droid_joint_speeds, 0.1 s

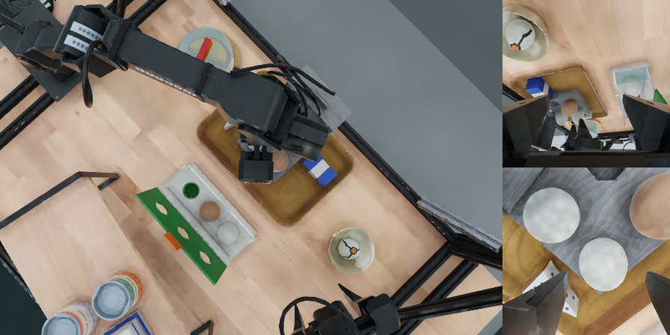R joints 24 139 128 -79 0 -20, -191 -31 82, 0 0 -100, 72 69 0, 55. L joints -17 47 43 -56 0 -1, -66 260 163, -16 -47 -87, 95 -31 0, 79. Camera -113 39 732, -4 -5 -100, -73 69 0

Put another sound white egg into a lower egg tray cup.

[0.00, 0.02, -0.31, 0.34, 0.00, 0.00, 0.32, 0.00, 0.00, 0.00, 0.00, 0.00, 0.00, 0.00]
